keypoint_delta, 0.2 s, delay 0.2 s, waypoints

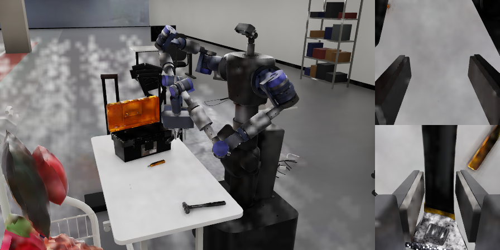R -71 709 1772, -9 99 -13, -93 -3 37, 24. L -38 665 1635, 9 91 40, 99 -4 -12, 45. Camera 901, 0 34 94, 100 0 0

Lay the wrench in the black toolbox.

R378490586458501532510499524 L562554395467504518485520422
